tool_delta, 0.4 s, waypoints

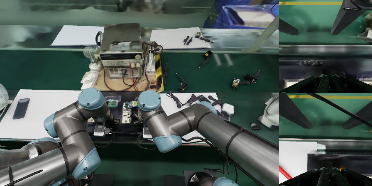R 32 670 197, 0 100 0, -100 0 2, 0. L -161 671 205, 0 100 0, -100 0 3, 0. Camera 755, 0 85 53, 100 0 0

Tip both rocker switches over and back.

R500500503500500500499 L500501503500500500499
